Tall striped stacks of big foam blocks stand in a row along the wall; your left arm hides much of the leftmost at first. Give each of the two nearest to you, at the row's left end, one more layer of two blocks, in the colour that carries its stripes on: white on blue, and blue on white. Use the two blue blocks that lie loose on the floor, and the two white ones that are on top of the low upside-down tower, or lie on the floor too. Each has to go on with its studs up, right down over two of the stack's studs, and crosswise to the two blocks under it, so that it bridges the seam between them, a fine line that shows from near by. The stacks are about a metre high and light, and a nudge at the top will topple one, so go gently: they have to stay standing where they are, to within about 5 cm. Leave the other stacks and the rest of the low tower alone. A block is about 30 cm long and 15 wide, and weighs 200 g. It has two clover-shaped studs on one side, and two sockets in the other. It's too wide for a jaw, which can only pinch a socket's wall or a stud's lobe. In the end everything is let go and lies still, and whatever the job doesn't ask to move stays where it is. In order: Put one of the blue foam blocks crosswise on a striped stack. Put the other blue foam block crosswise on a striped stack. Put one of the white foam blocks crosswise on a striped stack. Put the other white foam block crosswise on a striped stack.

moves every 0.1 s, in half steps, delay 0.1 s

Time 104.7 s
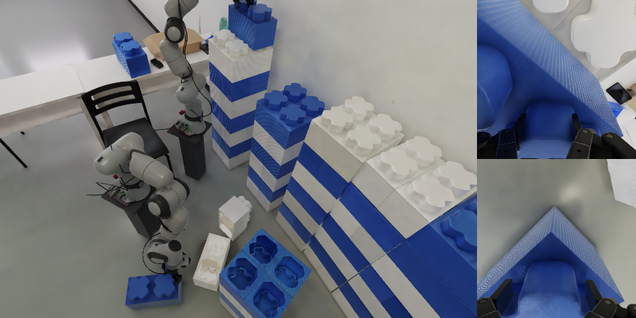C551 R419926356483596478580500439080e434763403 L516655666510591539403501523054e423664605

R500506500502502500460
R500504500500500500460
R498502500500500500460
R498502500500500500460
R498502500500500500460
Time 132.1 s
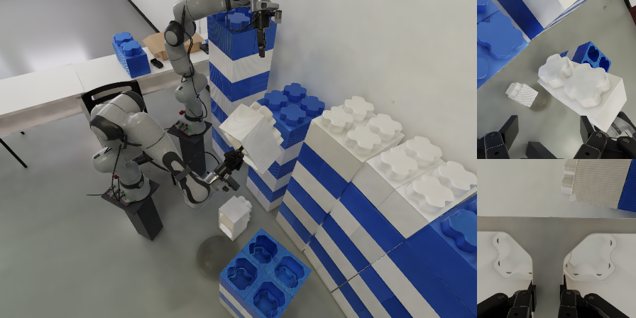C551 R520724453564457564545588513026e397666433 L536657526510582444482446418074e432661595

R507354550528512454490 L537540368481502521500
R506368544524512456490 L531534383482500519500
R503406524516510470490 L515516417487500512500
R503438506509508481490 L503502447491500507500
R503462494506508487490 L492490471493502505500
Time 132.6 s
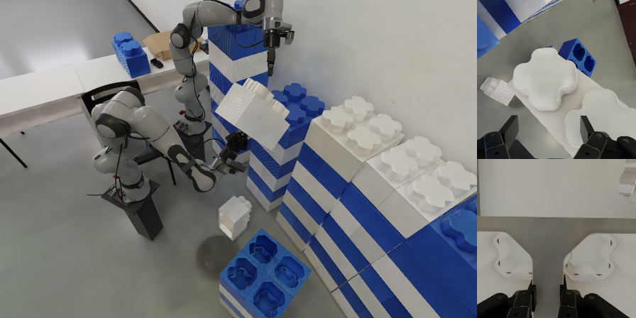C551 R521703464553435554564573524026e398666437 L544667507502578437488438423074e441660590

R502472486505508491490 L487484482494502503500
R502474488505508491490 L488484483494502503500
R502476488503508492490 L488484485494502503500
R501480492503506494490 L490486487
R502486498 L493490491
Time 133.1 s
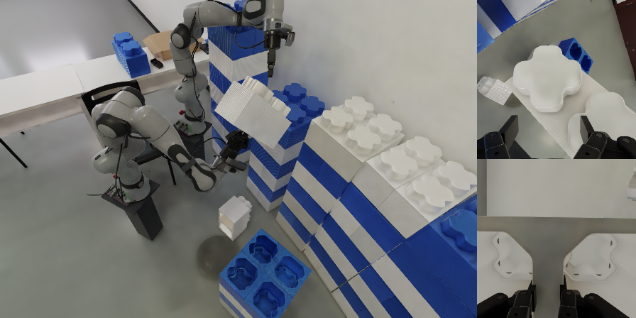C551 R521700462552432552567570524026e398666437 L544666505501576435489436424074e441660589

R500492502 L497494494
R500496502 L500496498
hold
hold
hold
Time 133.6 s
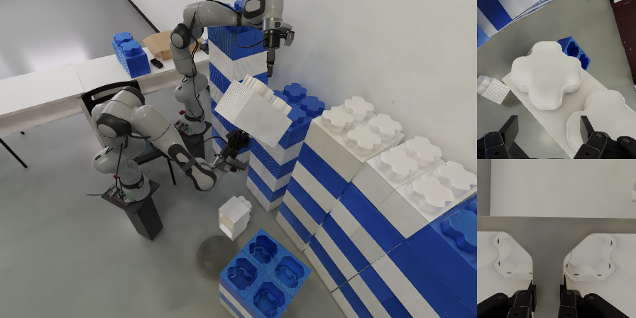C551 R521699462552431551569569523026e399666437 L543665503501576435489435425074e441660589

hold
hold
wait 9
L497524494498500500500
L496548484496498499500
L494570473
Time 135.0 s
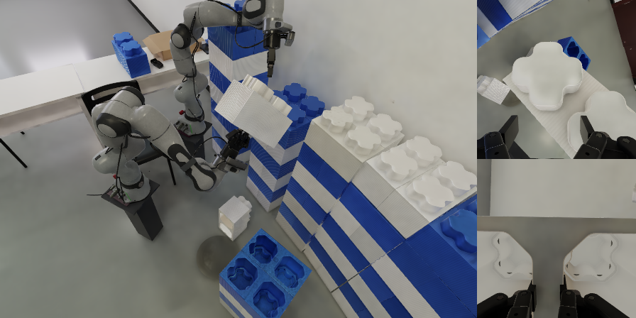C551 R521699462552431551569569523026e398666438 L543666503500576435489435425074e441660589

L493582461494498497500
L488578455495500495500
L486570455495500495500
L487558461495500495500
L489550465495498495500
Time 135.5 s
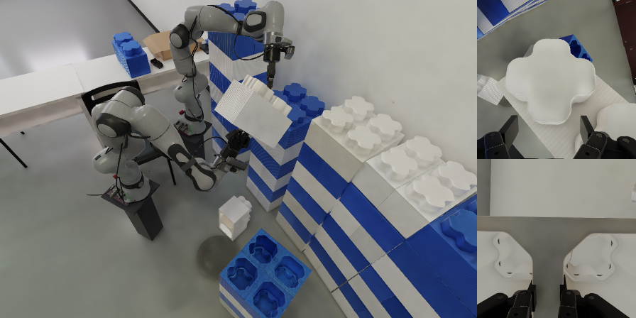C551 R521699462552431551569569523026e398666438 L544678496499575434491434425074e441660589

L490542473497498492500
L491538477497500492500
L490530483497500492500
L492526487497500492500
L493520493497500492500
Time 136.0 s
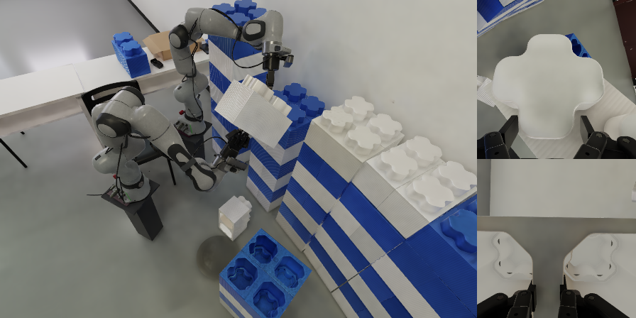C551 R521699462552431551568569523026e398666438 L544684490499575434491434425074e440660588

L494514497497500494500
L494510499497500494500
L494508501497500494500
L494508501497500492460
L494506503497500492460
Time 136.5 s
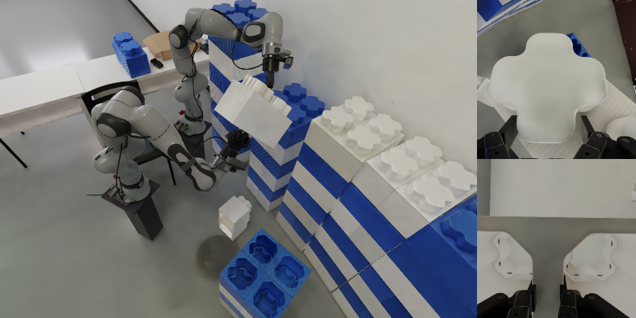C551 R521699462552431551568569523026e398665438 L544685489499575434491434426073e440660588

L492506503497498494460
L492504503499498496460
R501502504 L492504501500500498460
R501502504 L492504501500500498460
R501502504 L492504501500500498460
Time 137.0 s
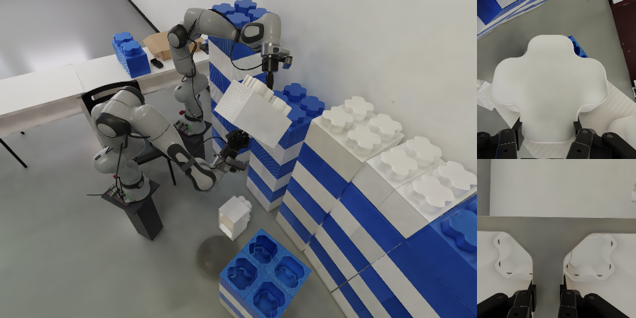C551 R521699462552431551568569523026e398665438 L544685490501574433490433426054e439660589

L494504499500500498460
L494502499
L494502499
L496502499
L496502499
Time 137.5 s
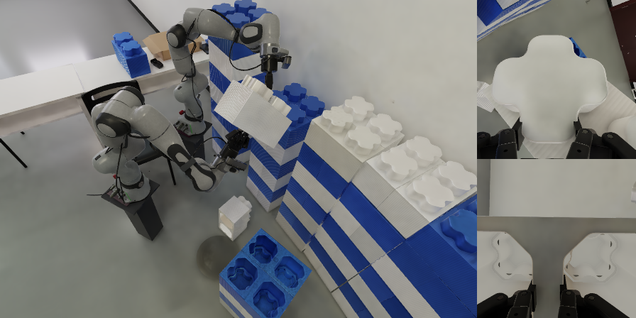C551 R521699462552431551568569523026e398665438 L543685490503574432490433427054e437660590

L496502499
L496502499
L496502499
L496502499
L496502499
L496502499
L496502499
R503498504500500500528 L496502499
R503498504500500500528 L496502499
R502498502500500500528 L496502499
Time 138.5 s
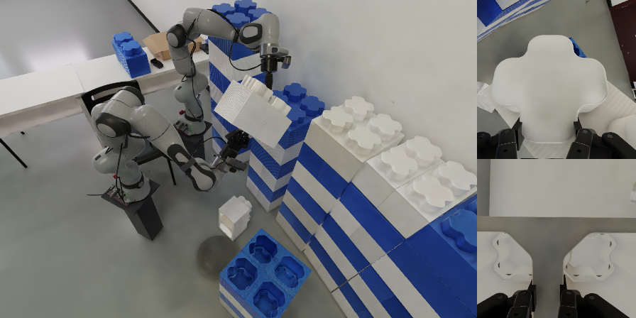C551 R521699462552431551568569524030e398665438 L543686490502574432489433427054e437660590

R501500496500500500520 L504496501
R502506486500502500511 L515486510
R502508484 L518484512
R502508484 L518484512
R502506488 L515486506
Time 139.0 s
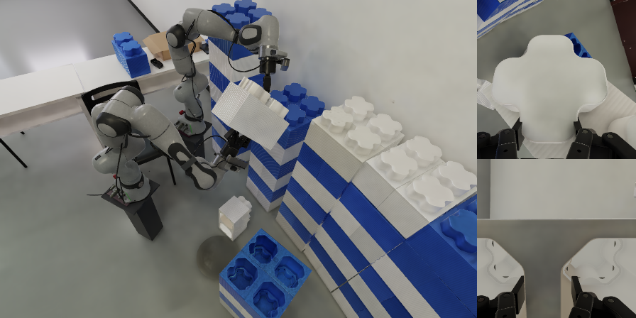C551 R521698464551431551568569524054e398665438 L541687489501574433488434426054e437660590

R501506492 L510490501
R500506498 L505494495
R500506500 L503498494
R500504500 L503500494
L503502494
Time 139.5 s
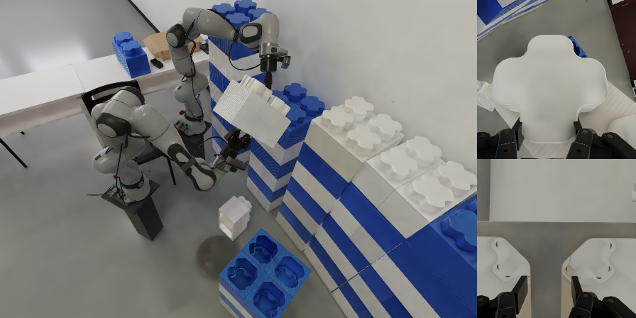C551 R521699462552431551568569523054e398666437 L542685490502574432489433427054e437660590

R482522484 L503502494
R465542468 L503502494
R444566447 L501502496
R428584431 L499500496
R424602428504502503500 L509476519505500493490
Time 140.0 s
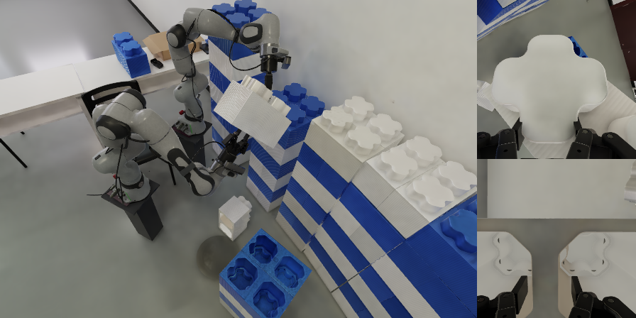C551 R518705458552433553567571523054e400667434 L543686490502574433489433426054e437660590

R424614430509502509500 L516452542508498487490
R431624441513500518500 L526424573513496478490
R438630448515498524500 L532410603521494473490
R446634457518496530500 L541404626526492470490
R451634462521494534500 L547404637530492468490
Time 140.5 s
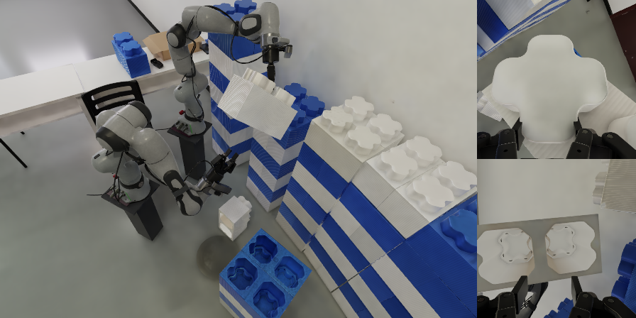C551 R506729446560438551557577527054e404672423 L547675497511576436484438424054e437660590

R457638465521494538500 L567422638534490467490
R462642469524492543500 L585440636536490467490
R466646470523492547500 L608472627540492468490
R468648474525490549500 L627496616541494472490
R469648476525490551500 L641522604541494476490
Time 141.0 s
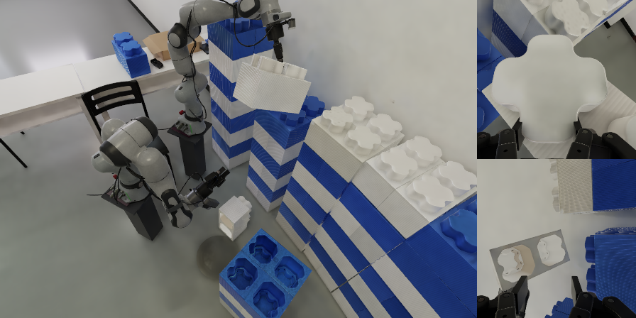C551 R499756440573450547535586537054e410680412 L560661519532581452479456413054e439660590

R469648478525490551500 L650536595539496479490
R467648480525492551500 L655548586540496481490
R467648480525492551500 L656552582538496481490
R467650482525490553500 L650556579536496481490
R467650482525490553500 L646556577534496481490
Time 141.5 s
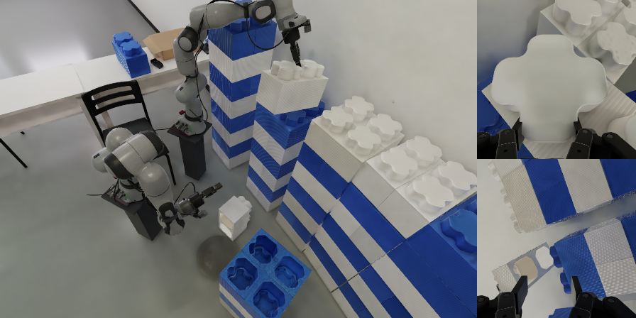C551 R492785437584470545504587550054e414689404 L585669534543585471479478405054e451661584

R467652482525490553500 L627552572530498484490
R468652484525492553500 L612546568528498486490
R466652488525492553500 L574526553521500491490
R466654490525492553500 L544508539515502492490
R465654495523490553500 L522494529511502494490
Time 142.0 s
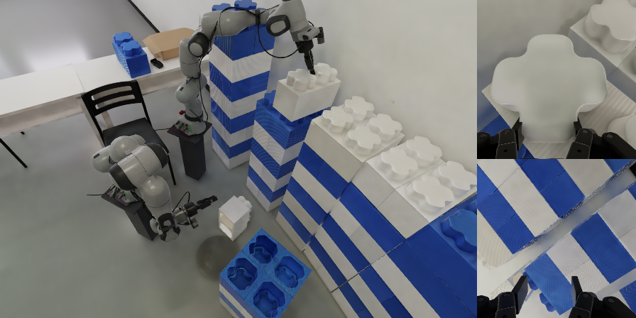C551 R485813434588493547474576560054e418699398 L605679542549585483481492402054e461663580

R465656497523490553500 L510488527509502495490
R466656499523490553500 L508488527509502495490
R466656501524492555500 L506494527510502497490
R464658505524492555500 L505498524508502497490
R465658507524492555500 L502500516
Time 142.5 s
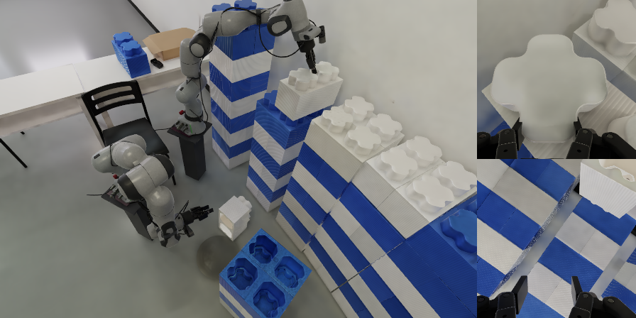C551 R477842433585516551449555567054e423711395 L607678544551585486480496402054e463663579

R467660510524492555500 L501500508
R468662514524494555500
R473662522522494556500
R477664527522496556500
R489662540519496552500
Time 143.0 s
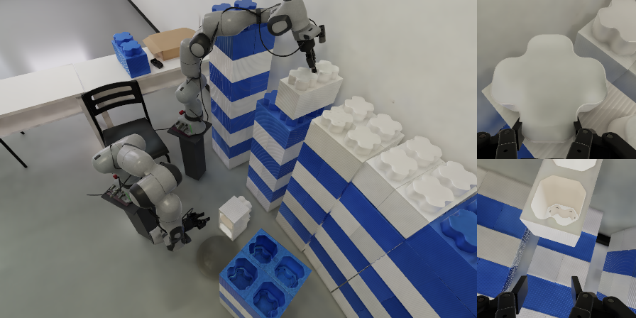C551 R470870434574536557433527569054e429726395 L607678546551585487479497402054e463663579

R502662548517496550500
R527648563514498541500
R546638574510500531500
R562610574507504521500
R570588569504506514500
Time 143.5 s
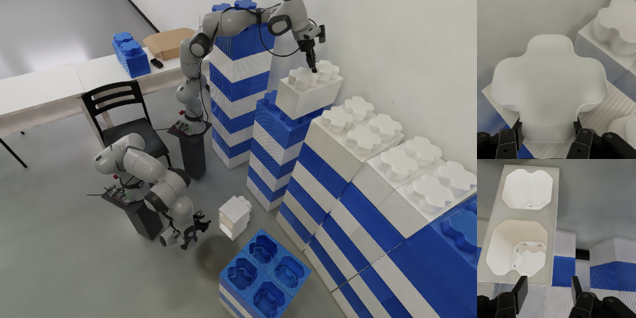C551 R470895444560548564426504567054e436743402 L607678546551585487479497402054e463663579

R553558545503506510500
R535534521503508508500
R521518503501508506500
R513510494501510506500
R509506495501510506500
